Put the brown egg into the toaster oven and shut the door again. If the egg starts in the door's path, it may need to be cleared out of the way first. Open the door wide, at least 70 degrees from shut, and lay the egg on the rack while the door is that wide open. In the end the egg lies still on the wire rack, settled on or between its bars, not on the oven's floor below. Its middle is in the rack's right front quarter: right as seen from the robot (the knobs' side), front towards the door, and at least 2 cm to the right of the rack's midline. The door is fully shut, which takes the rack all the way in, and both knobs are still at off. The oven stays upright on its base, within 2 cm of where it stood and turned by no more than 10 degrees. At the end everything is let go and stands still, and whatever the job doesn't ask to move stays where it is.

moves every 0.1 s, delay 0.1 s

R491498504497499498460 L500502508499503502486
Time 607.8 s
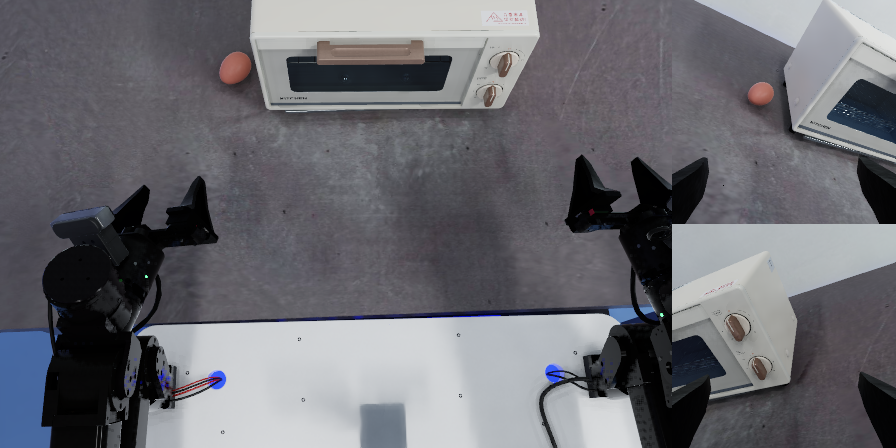C571 R582656320480516597592538513088 L452663315522527594588454492088

R482496508494497496460 L500504516499506505486
R466488516490497492460 L502506533499515510492
R454482522486496489460 L503507547499522515500
R446480527484496487460 L504504558502527518500
R444481528483496487473 L504502562504529520500
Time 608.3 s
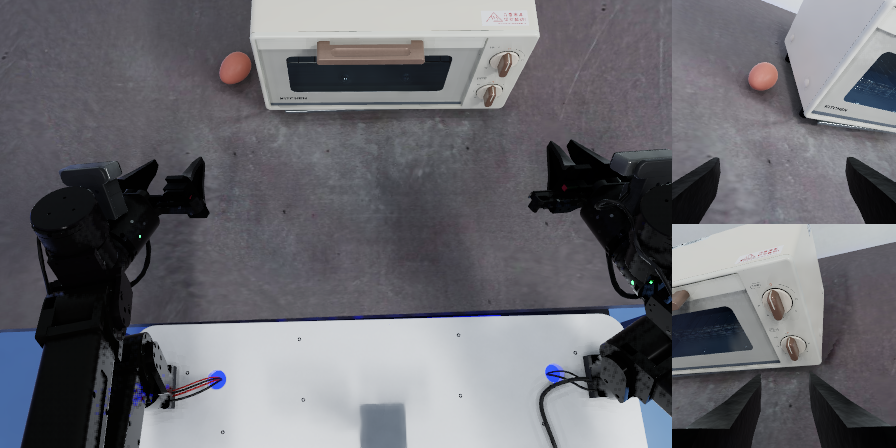C571 R565653325473536589594528517019 L451670329534540585591462481075

R442485527481495487492 L503506562502529521500
R442487526480494486500 L502511561500529521500
R442489526479493485500 L503518557497529520500
R443491525478492484500 L505522554495529520500
R454498529475491483500 L510528543495527518500
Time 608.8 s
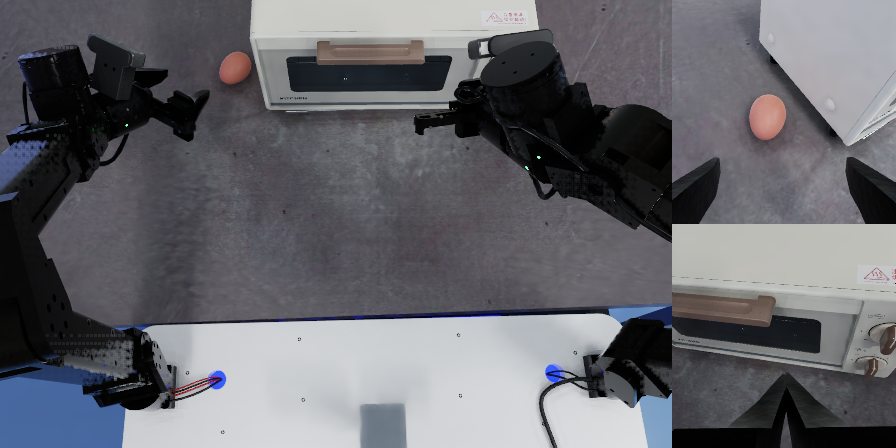C571 R534644339475566571597512522000 L451674360553556564582488443075

R465504534473490482500 L514533534495525516500
R486511527478492485500 L512531517495517511500
R501514516484493488500 L509523506497510507500
R506509506491496493500 L504513500498505503500
R503505502496498496500 L502507500499503501500
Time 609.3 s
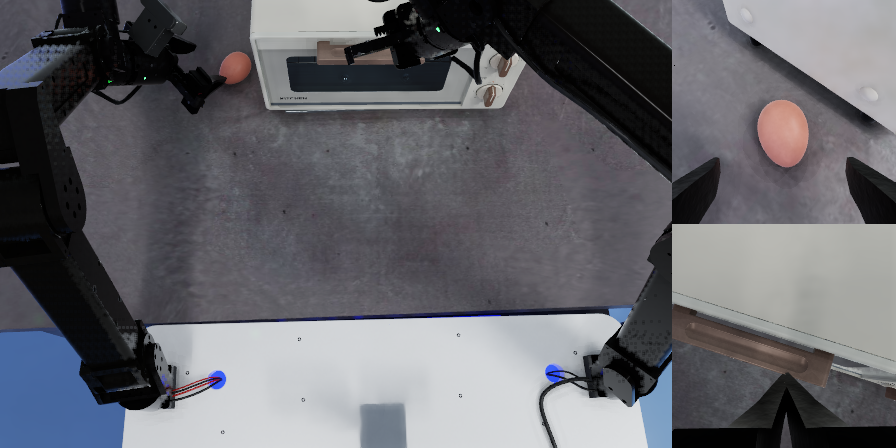C571 R522644352484587546595501532000 L455684372556569545564499423075

R500504499498499498500 L500504499
R500504500 L500504499
R500504500 L500504499
R500504501 L500504499
R500504500 L501502499
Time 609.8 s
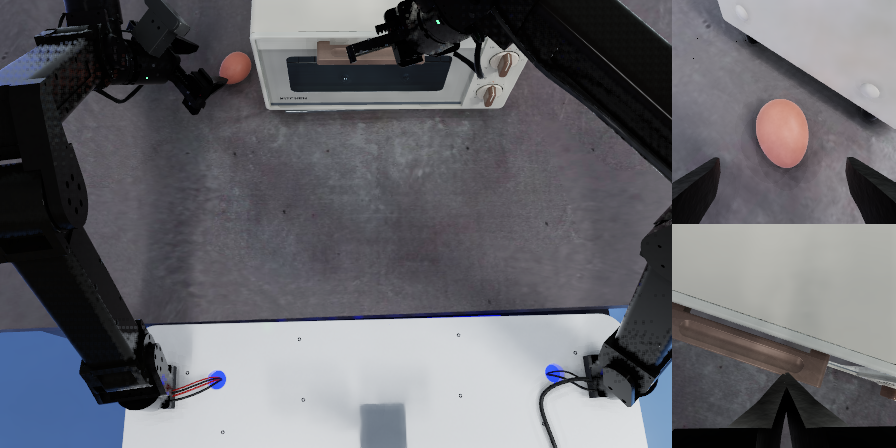C571 R522645352485589544595499533000 L455685372556570544562499422075

hold
hold
hold
R500503502 L503503502
R500506504 L504506504
R499513508 L509511508
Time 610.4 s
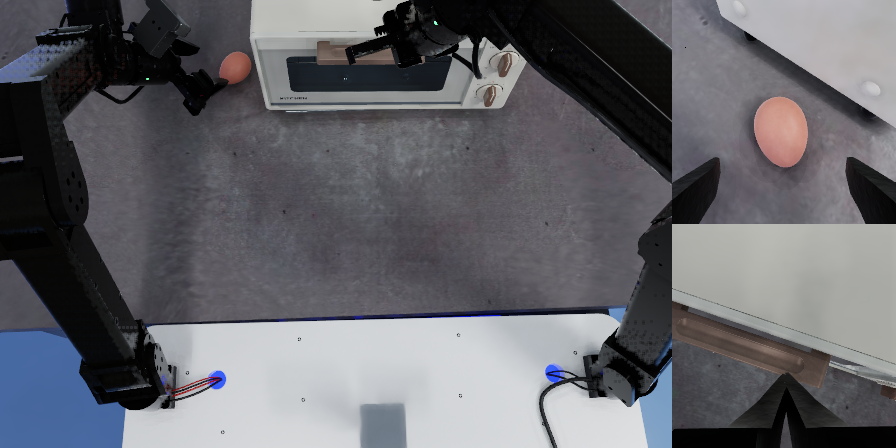C571 R522646352486589543594499533000 L455687372557570544562498422075

R498518510 L513515511
R498519508 L515517513
R498518505 L513518514
R498512503 L511515513
R499510500 L510513511
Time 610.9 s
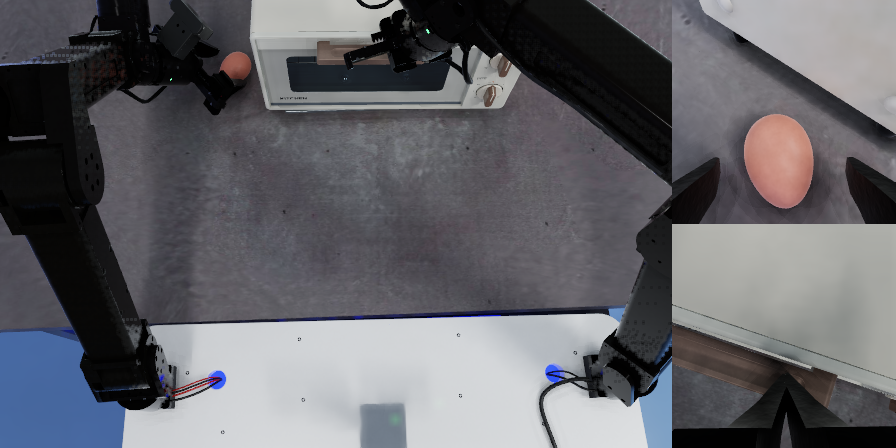C571 R522652355486588545595499533000 L461694377558569543561498421075

R500510498 L507508508
R500510498 L504505505
R501510498 L501503504
R500510498497500499500 L500502502
R500510498497500499500
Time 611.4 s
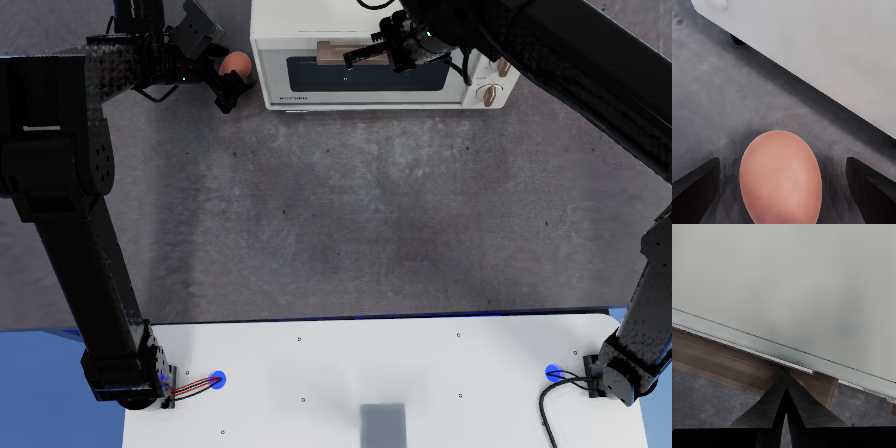C571 R522652356485588546595500533000 L464697379558569543561498421075

R501510498497500499500
R501510498497500498500
R501510499497500498500
R501510498497500499500
R501510498
R501510499
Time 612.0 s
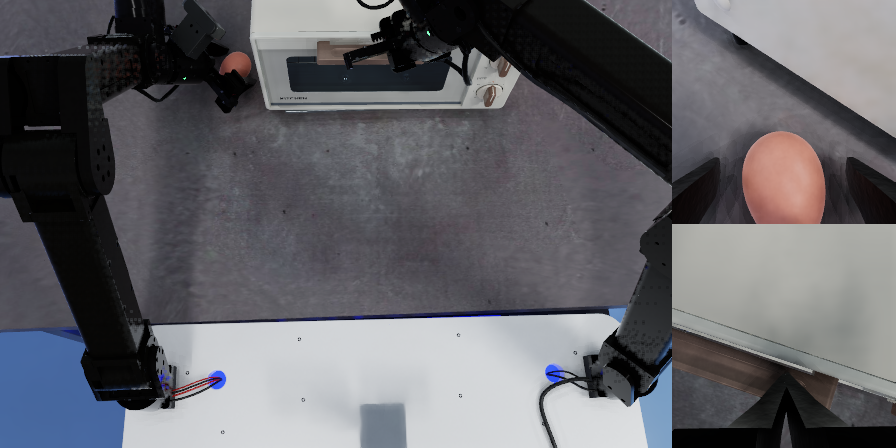C571 R522652356485588546595499533000 L464697380557570544562499421075

R501510499
R501510499
R501510499497500498500
R501507498498500498504 L500500500500500500494
R501505498 L500500500500500500494
R500507489500500500500 L500500500500500500488
R500509480503500500500 L500500500500500500488
R499514469505500501500 L500500500500500500488
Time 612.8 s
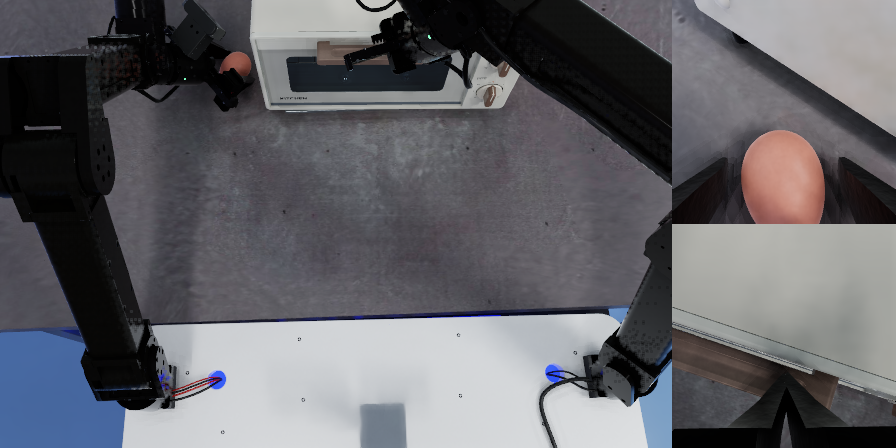C571 R522652355484586548595499532000 L464697380557570544562499422063

R499517462507500502500 L500500500500500500488
R499522462508500503500 L500500500500500500488
R499525464509501503500 L500500500500500500488
R498527470511502504500 L500500500500500500488
R499529473512502504500 L500500500500500500488
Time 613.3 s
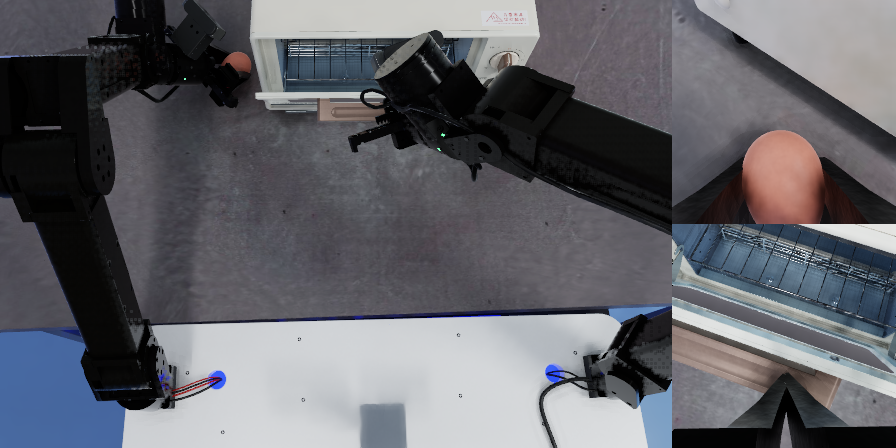C571 R522660336480579558594498535000 L464697380557570544562499422043

R499531478512502505500 L495490501500500500494
R499531483513503505500 L491481501500500500494
R500530490515504506500 L485463491500498500494
R501527495517505507500 L482451480501496500504
R501524500518506507500 L487451463500494499500
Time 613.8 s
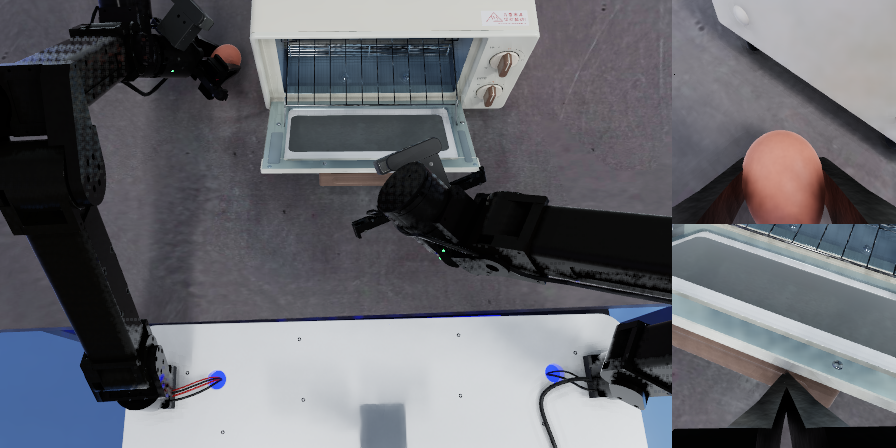C571 R521679322474569567592498538000 L460688378555570545564499423042

R501523502517506507500 L491458451499492499500
R501519505516505507500 L498463444499490499500
R501515507514505507500 L500464444500489499500
R501507508512505506500 L517468448500487499500
R501501508510504505500 L532472452500486499500
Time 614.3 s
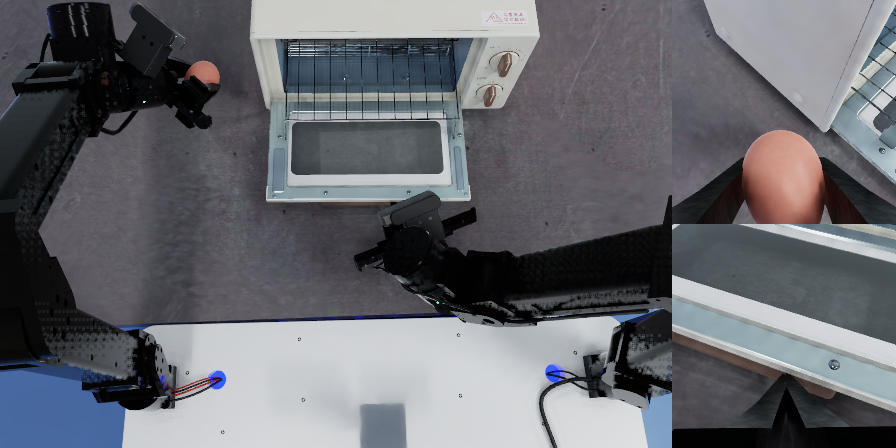C571 R521694320471555578593497536000 L459668354549569553574500433043

R502497507507504503500 L550482467500485499500
R504494507505504502500 L559490482500484499500
R505493506504504502500 L564498494500484499500
R505493506503504502500 L565499501501484498500
R505493507503504502500 L565500507502484498500
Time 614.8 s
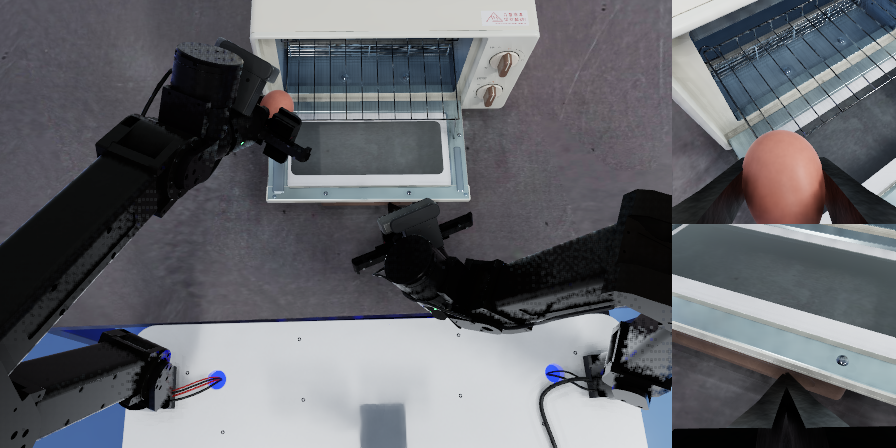C571 R521696320469551580593498537000 L487664341538570560584500446043

R505493506503504501500 L566500509503484498500
R504493506503504501500 L563504512503484498500
R505493506503504501500 L560507513503485498500
R505494506503504501500 L553510516502487498500
R504494506503504501500 L549511517502488498500
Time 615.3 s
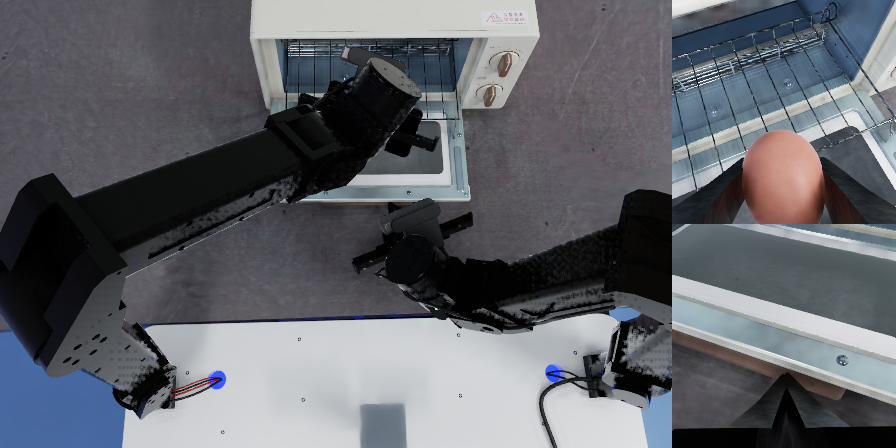C571 R521695320469551580593498537000 L519668345526569567593501463043

R504494506503504501500 L534509514502490499500
R504494506503504501500 L522506510502493500500
R504494506503504501500 L508500507501495500500
R504494506503504501500 L501498505
R504494506503504501500 L498497503
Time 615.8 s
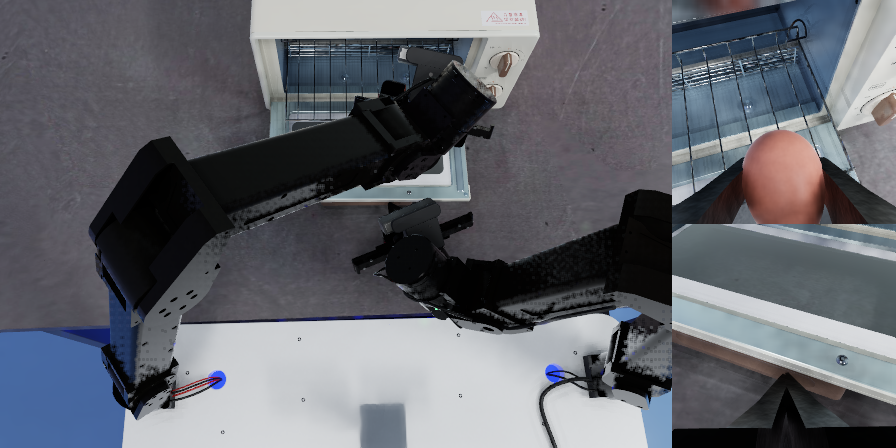C571 R521695320469551580593499537000 L533673349520569570596500472043

R504494506503504501500 L499498503
R504494506503504501500 L499498503
R504494506503504501500 L499498503
R504494506503504501500 L499498503
R504494506503504501500 L499499502
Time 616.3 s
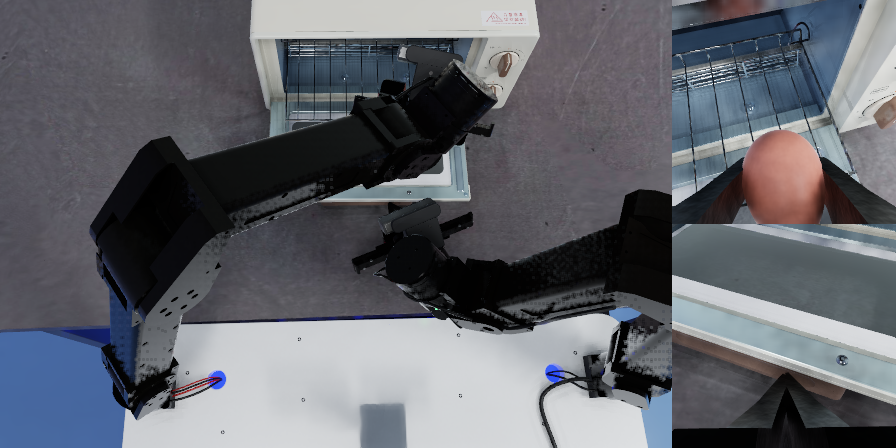C571 R521695320469551580593499537000 L532672350519568571596500473043

R504494506503504501500
R504494506503504501500
R505494506503504501500
R504494506503504501500
R504494506503504501500 L500501503
R504494506503504501500 L500503507
R504494506503504501500 L500506513501498500500
R504495506503504501500 L501509516501497500500
R504495506503504501500 L501511512
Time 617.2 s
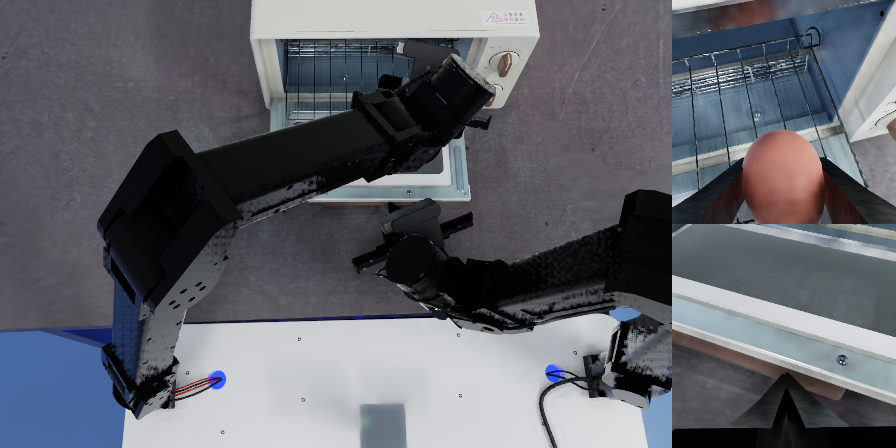C571 R521695320469551580593499537000 L532674353517568571597501476043

R504494506503504501500 L500512507
R504494506503504501500 L501508503
R504494506503504500500 L501507501
R504494506503504500500 L501504500
R504495506503504500500 L500502500
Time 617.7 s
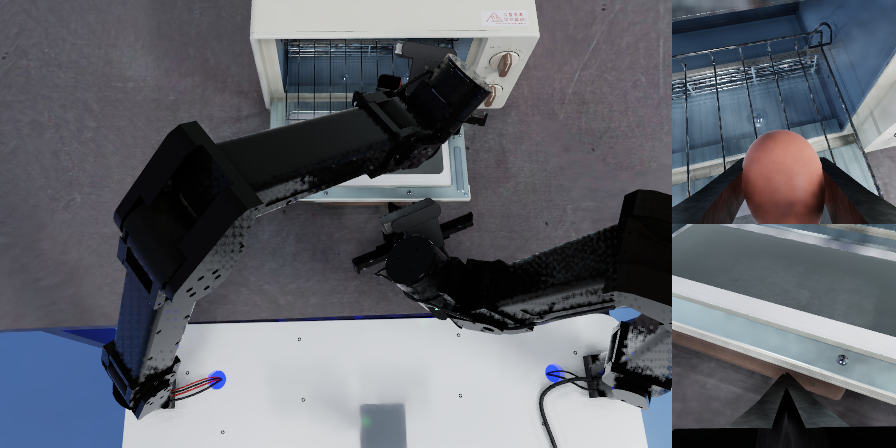C571 R521695320469551580593499537000 L532678356516567572598501478043

R504494506503504501500
R504494506503504501500
R504495506503504500500
R504494506503504500500
R504494506503504501500
R504495506503504500500
R504494506503504501500 L500501499499500500522
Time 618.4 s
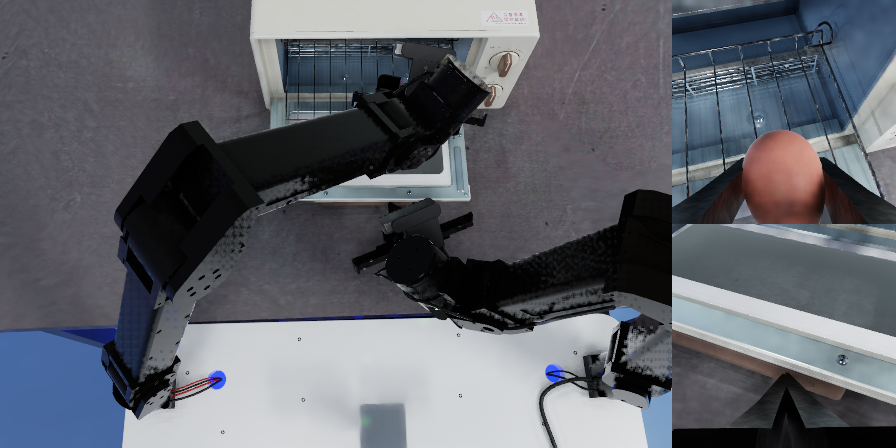C571 R521695320469551580593499537000 L532678356516567572597501478043

R504494506503504501500 L501501499499500500522
R504494506503504501500 L501501499499500500514
R504494506503504500500
R504494506503504500500
R505495506503504500500
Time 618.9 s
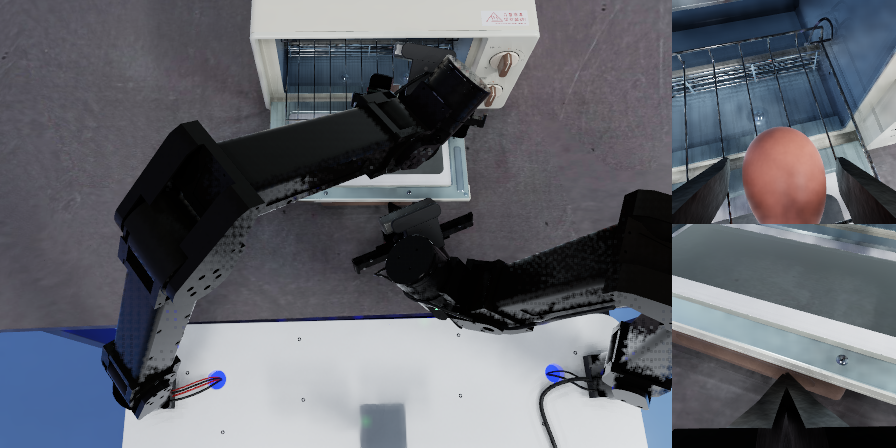C571 R521695320469551580593499537000 L531679356516568572597501477063

R505495506503504501500
R504494506503504501500 L499497496
R504494506503504500500 L498494493
R504495506503504500500 L495484484
R505495506503504500500 L492476477
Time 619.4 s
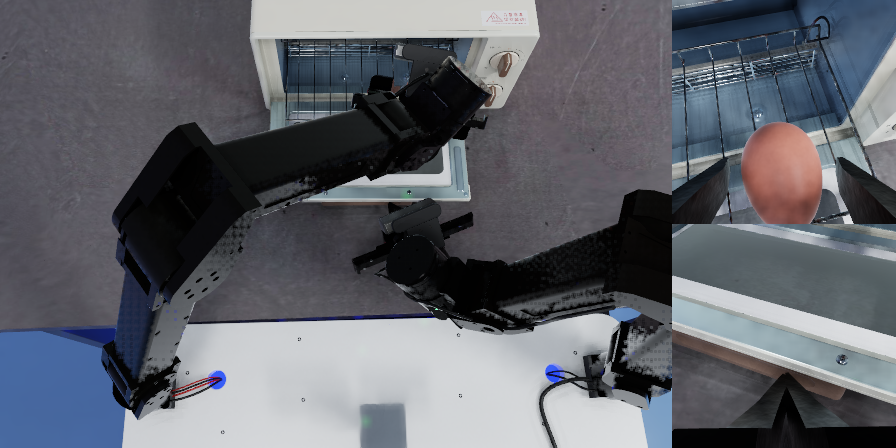C571 R521695320469550581593499537000 L531678354516568571597501477063

R504495506503504500500 L480470476502503500500
R504495506503504500500 L469469479502506500500
R504495506503504500500 L459470487502509499500
R504495506503504500500 L455471492503512499500
R504495506503504500500 L452472495504514499500
